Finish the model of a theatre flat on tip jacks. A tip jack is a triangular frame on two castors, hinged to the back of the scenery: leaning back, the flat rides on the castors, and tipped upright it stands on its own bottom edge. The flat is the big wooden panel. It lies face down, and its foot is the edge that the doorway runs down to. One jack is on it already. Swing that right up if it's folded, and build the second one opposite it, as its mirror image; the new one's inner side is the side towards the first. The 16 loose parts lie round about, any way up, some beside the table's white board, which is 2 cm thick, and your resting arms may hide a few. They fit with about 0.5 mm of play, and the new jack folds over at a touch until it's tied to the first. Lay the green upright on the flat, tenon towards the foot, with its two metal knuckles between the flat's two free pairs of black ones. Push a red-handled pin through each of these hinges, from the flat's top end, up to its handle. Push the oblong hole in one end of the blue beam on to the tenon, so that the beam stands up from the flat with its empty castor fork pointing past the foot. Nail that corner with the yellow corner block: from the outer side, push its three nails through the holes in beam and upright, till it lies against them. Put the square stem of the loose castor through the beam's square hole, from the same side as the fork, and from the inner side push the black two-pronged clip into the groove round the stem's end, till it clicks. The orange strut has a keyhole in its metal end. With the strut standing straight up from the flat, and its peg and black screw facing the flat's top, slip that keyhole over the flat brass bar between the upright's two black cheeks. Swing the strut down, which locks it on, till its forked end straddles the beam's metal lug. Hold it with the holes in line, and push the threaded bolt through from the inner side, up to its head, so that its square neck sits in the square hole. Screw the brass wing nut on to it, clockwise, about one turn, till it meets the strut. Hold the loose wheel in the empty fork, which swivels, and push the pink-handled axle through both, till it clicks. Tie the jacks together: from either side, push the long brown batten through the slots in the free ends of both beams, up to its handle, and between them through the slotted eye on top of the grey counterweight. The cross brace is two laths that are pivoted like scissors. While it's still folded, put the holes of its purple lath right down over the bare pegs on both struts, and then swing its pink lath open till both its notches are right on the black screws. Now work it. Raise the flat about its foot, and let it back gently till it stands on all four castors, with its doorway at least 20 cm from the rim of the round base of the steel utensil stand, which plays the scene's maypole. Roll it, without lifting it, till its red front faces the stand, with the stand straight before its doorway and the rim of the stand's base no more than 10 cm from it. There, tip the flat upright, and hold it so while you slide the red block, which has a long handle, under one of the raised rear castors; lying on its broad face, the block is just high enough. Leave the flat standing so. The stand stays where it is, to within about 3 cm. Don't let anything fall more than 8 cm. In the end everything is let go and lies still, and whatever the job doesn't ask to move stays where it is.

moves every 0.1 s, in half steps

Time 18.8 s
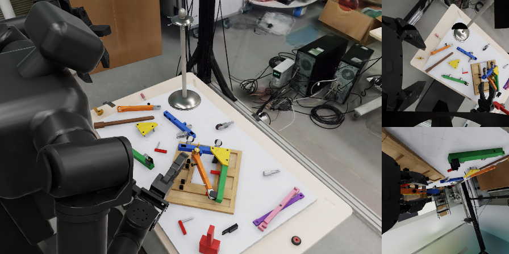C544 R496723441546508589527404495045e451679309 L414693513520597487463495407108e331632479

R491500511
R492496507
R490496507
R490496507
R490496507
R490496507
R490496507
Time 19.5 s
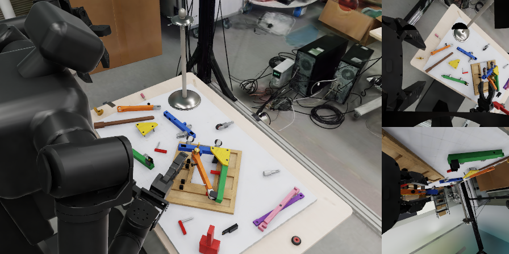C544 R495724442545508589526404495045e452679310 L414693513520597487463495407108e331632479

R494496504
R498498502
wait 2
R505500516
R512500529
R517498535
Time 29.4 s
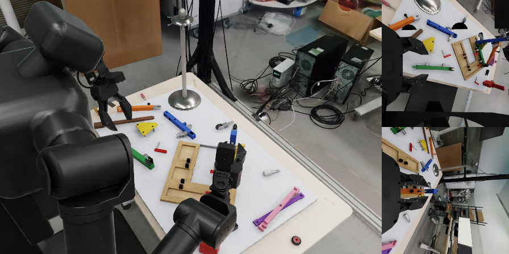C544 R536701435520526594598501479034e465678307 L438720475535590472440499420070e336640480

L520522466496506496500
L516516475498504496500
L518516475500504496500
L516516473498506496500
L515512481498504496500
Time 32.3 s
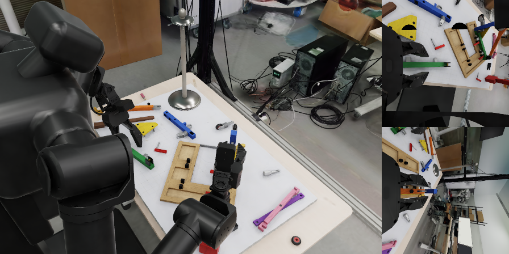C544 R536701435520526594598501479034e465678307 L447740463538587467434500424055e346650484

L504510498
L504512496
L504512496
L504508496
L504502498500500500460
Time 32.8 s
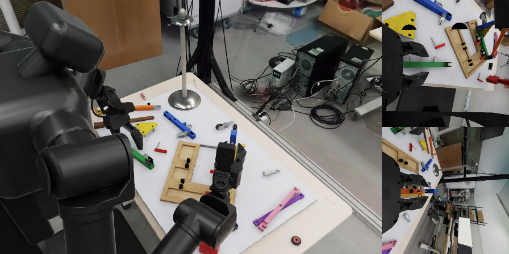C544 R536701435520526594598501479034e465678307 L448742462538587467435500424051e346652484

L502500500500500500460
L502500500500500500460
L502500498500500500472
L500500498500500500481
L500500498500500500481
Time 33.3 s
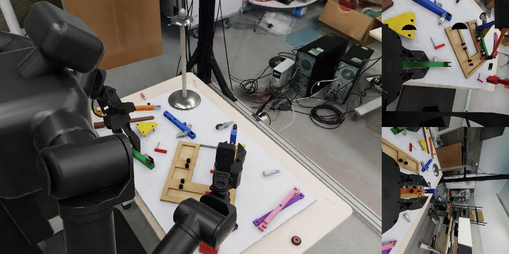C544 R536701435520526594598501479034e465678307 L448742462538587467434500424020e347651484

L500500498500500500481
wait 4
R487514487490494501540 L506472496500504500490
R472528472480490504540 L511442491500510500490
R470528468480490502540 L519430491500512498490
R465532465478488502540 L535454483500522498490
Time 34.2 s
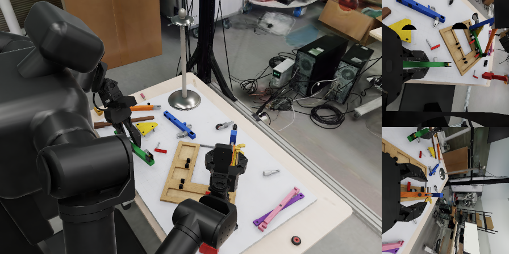C544 R530706430513538591599501485078e467675302 L450733460534587464429499430020e349650487

R459540459472486504534 L548474472500532498490
R472524470480490502523 L541488481500524498490
R472522472480490502511 L543490479500524498490
R463536463474488502500 L546490474500532498490
R470526472480490502500 L541488479500524498490
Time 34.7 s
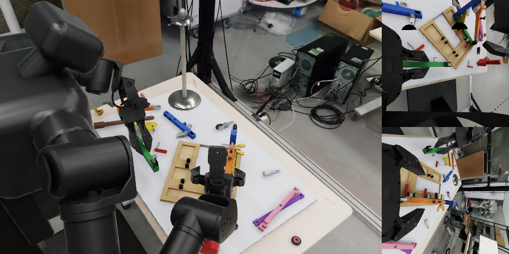C544 R522714421504557582600501495108e472670296 L460730454525587457414499450020e363658490

R462530473480490504500 L541490481500522498490
R453538465474486504500 L546490472500532500490
R464526475480488502500 L539492479500524498490
R466526476480488502500 L541490483500524498490
R457536467474486504500 L544492477500532500490
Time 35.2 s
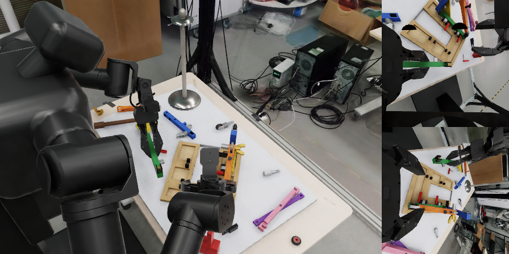C544 R513723413495573569600504504108e478666293 L469728447513587452404499472020e377664490

R466526476482490501500 L541490481500524498490
R466524476482490501500 L539492483500524500490
R457538463474486504500 L544492477500532500490
R468526474480488504500 L541490481500522498490
R468526476480488502500 L539492485502522500490
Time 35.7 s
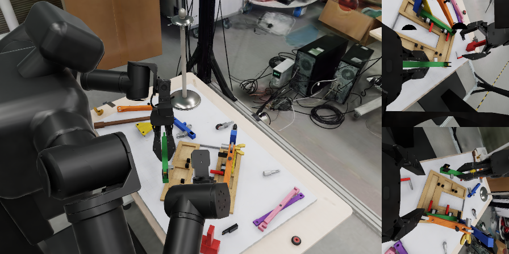C544 R505731405487584553599508512108e484664294 L479726442502586450400500495020e395668488

R460532469476486502500 L543492479502530500490
R464526477482490503500e519502515 L539490479500524498490
R485510493494496500500 L533500487500522500490e562482501
R494502500 L533508485500524500490e568478499
R496500502 L535508485502522500490
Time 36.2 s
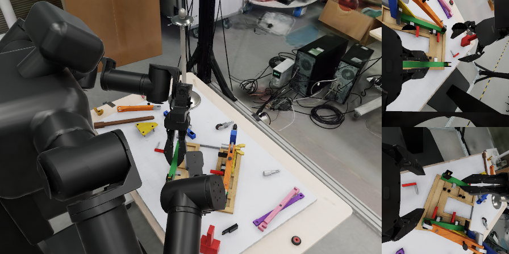C544 R500734401484589544598510516108e488663296 L488726436491587451402500518020e412666486

R496502500 L519504493500512500490
R496502500 L506510500
R496502500 L500516504e507490508
R496502500 L500518500e509488509
L500514506
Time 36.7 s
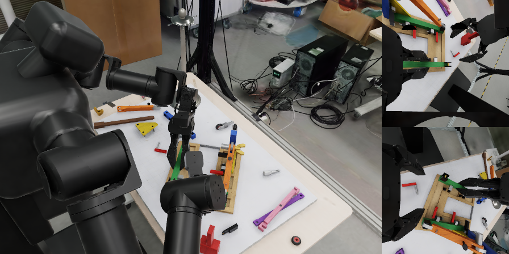C544 R500734401484589544598510516108e488663296 L490730435490586451402500521020e416664486

R496502500 L500512504
L502510502
L502510500
L500512500
L500508500
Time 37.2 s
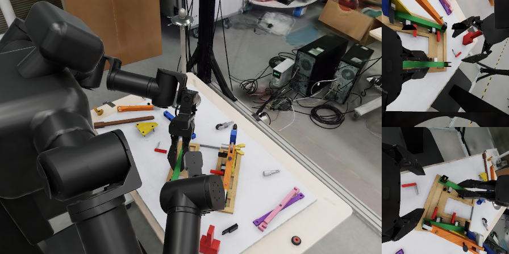C544 R500735401484589544598510516108e488663296 L490733436490587451402500521020e417664485

Le504492506
Le504492506
L500498504
L500498502
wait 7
L502504502
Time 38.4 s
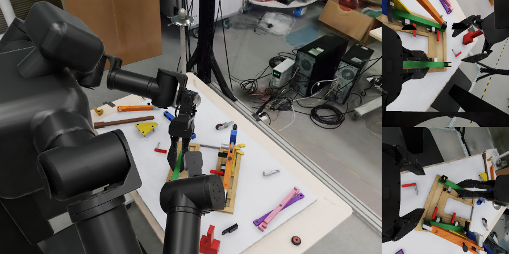C544 R500735401484589544598510516108e488663296 L490733435490586451402500521020e417664486

L502508504
L500510504
L500506502
hold
hold
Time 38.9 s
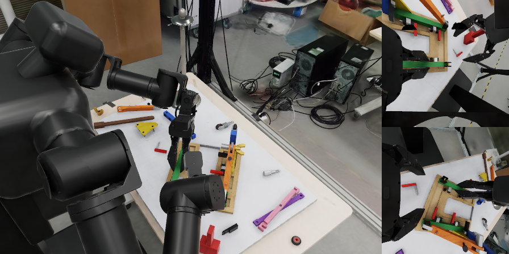C544 R500735401484589544598510516108e488663296 L490734436490586451402500521020e417664486

hold
L500504498
L500508498
L500512500
L498514500
L498514500
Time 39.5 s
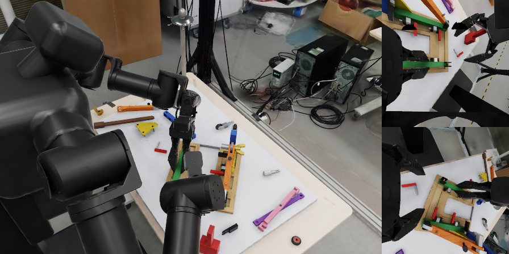C544 R500735401484589544598510516108e488663296 L490736436490586451402501521020e418664485

L498516498
L498512498
L496512498
L496514500
L496512500
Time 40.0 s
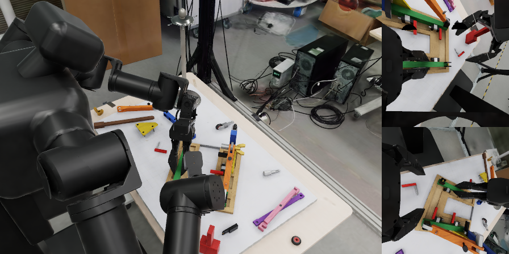C544 R500735401484589544598510516108e488663296 L490739436490586451402501521020e418665484

L498506500
hold
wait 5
L498502498500500502515
L498502498500500502515
L498500500500500500513
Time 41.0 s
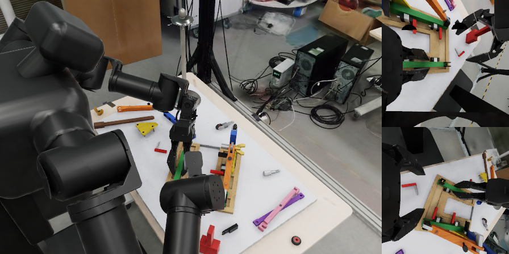C544 R500735401484589544598510516108e488663296 L490739436489586451402500521030e419665484

L498500502500500500506
hold
hold
hold
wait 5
R492486523500488500460 L497474514
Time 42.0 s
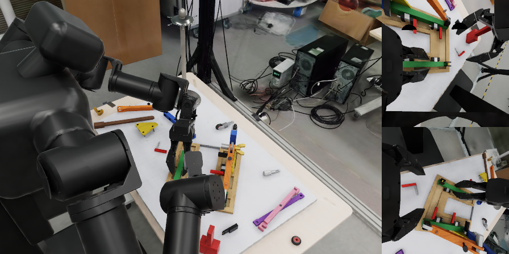C544 R499734401483588543598511518106e489663297 L489739436489586451402500521033e418664485

R483470543500478500460 L496448528
R488460557502474498460 L501434538
R495474537502484498471 L506456524
R495482537502486498488 L477474514498496498500
R485482543500480500495 L447478512496494498500
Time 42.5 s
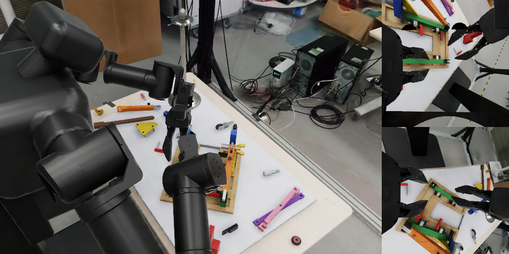C544 R495728412475588540593511534061e498663306 L485728443490586450402500520033e412661491

R484474555502474500500 L433480515496492498500
R495482537502484498500 L456484503
R495490537502484498500 L456486503498496500500e454482524
R485494543500478500500 L444480506496494498500e438476527
R484492553502476500500 L431482515496494500500
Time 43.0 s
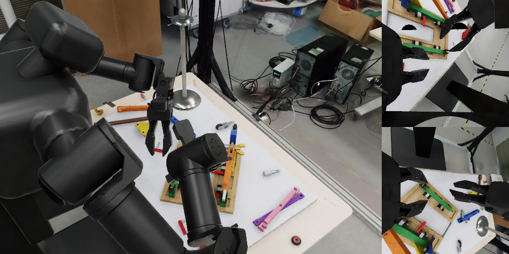C544 R491725423468588536585510552060e507662318 L471724446494584447401501514033e395657498

R491494537502484500500 L454488505
R491496535502484500500 L456488505498496498500
R487494543500480500500 L444482508496492498500
R484492553502476498500 L431480513496492500500
R493494537502484498500 L454486505
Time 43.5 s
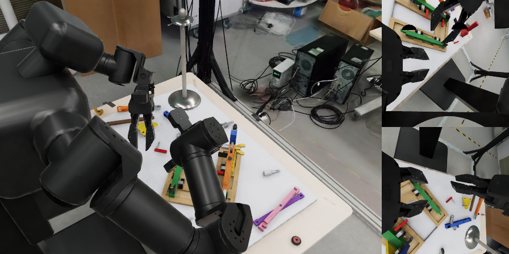C544 R488723433462587531575510566060e511661331 L457720449497583444400502509033e379649502

R490496533500484500500 L454486505496496498500
R487496543500480500500 L444482508494494498500
R484492555502476498500 L431482515496494500500
R491496535502484498500 L456488505
R489496541502480500500 L482496501
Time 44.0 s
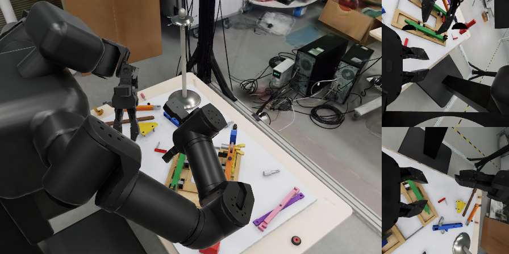C544 R484722443457587525562509578060e513659343 L444717451500581441400503505033e368639503

R482496556500472500500
R486494555502478500500
R486502553502478500500
R486512553500474500500
R484510553502476498500
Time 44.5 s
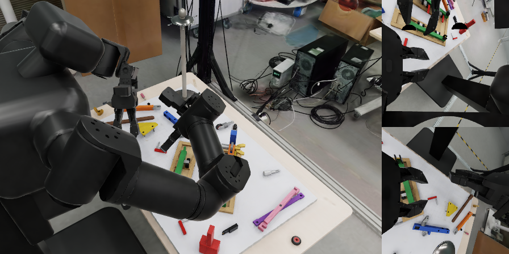C544 R479723457452586515543508590060e512656360 L444717451500581441400503505033e368639503

R491512541500482498500
R492512531500486500500
R494510525500490500500
R495510518500492500500
R495508516500492500500
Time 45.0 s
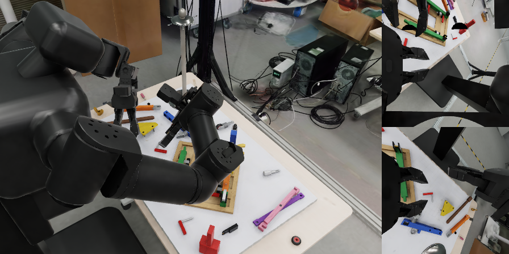C544 R477726464450586510532507594060e509655370 L444717451500581441400503505033e368639503

R499506512500494498500
R499504510500496498500
R497504510500494500500
R497506510
R499504510500496500500
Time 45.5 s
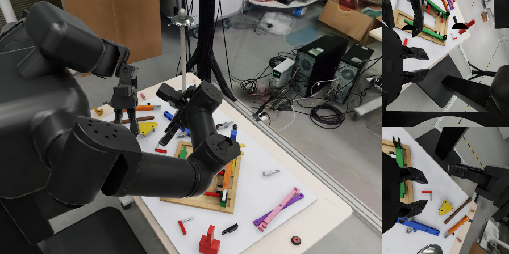C544 R476727467450586508528507596060e507654374 L444717451500581441400503505033e368639503

R498502506e501488512
Re504490506
hold
hold
hold
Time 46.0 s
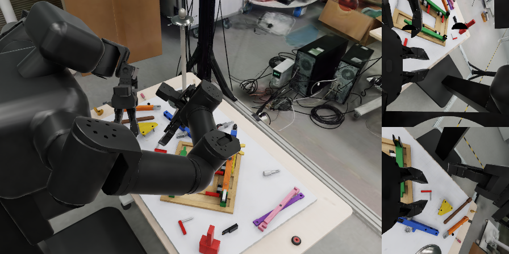C544 R476727468450586508527507596060e507653376 L444717451500581441400503505033e368639503

R496524498500498500484
R492542497500496500484
R489548493498496500487
R490538495498496500495
R492530499
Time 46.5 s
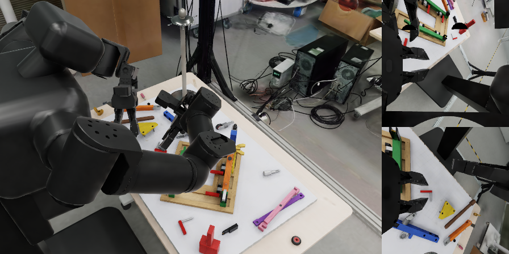C544 R474735467450587506524507597045e504654378 L444717451500581441400503505033e368639503

R492524499
R494520496
R494516496
R494514498
R494514498
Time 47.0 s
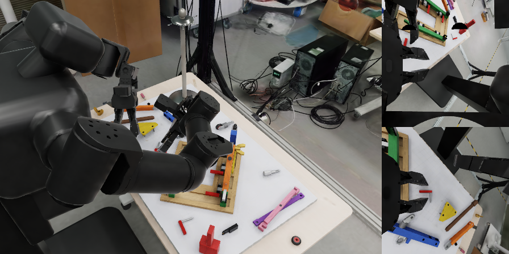C544 R473739467450587506524507597045e502655379 L444717451500581441400503505033e368639503

R494514498
R494516498
R494512498
R496506498500500500460e502494504
R498502498500500500460e504492504
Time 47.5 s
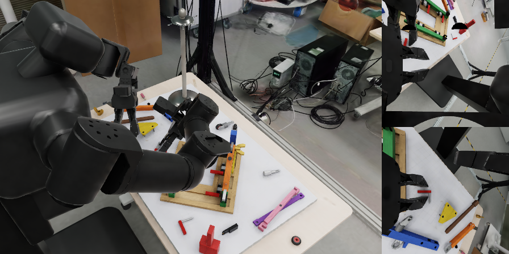C544 R472742467450586506524507597035e501656380 L444717451500581441400503505033e368639503

R504500498500498498465
R502500500500500500485
R500500500500500500491
R500500500500500500491
R500500500500500500491
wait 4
R506472494
R509442487500500496491
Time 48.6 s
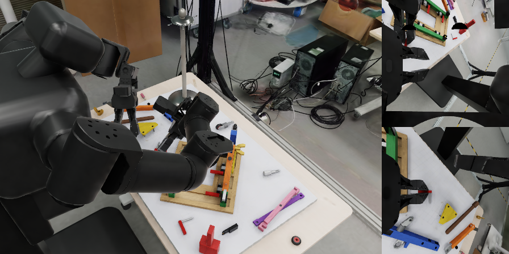C544 R473739465451587505524508597009e504654378 L444717451500581441400503505033e368639503

R513428489
R524448474503498492491
R541474455503498486491
R546486442501498484491
R527492462499498490491
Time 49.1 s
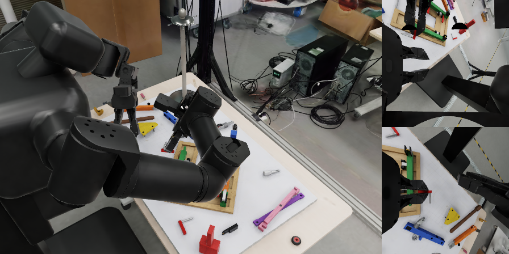C544 R481730456459591505524505597009e514651366 L444717451500581441400503505033e368639503

R525492462499498488491 L523508512502502500500
R534492449501498484491 L546516527504504500500
R544490441501498484491 L561518535504504500500
R527494462499498490491 L542510525
R527492462499498490491 L542512525504502500500
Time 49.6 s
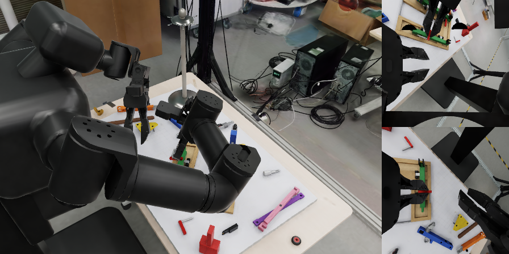C544 R489729445470595505523502597009e519648356 L454720456497582443400502508033e377647502

R534490449499498486491 L550516530504506500500
R545490438499498484491 L561518533504504500500
R525494460499498490491e509498461 L540512525
R520506468499500492491e502506470 L540512525504504500500
R518514471501500492491 L553518532504506502500
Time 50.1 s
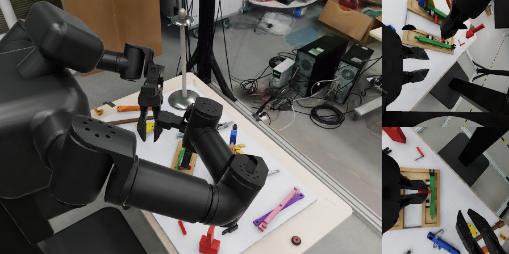C544 R497728435481598504521501598009e522646347 L465724462495583445401502513033e389653500

R527516466501500490491 L563518533504504500500
R512530477 L561518537506504500500
R499540490 L561520539506506502500
R496542496 L561518537504506502500
R496524496 L561520537504504502500
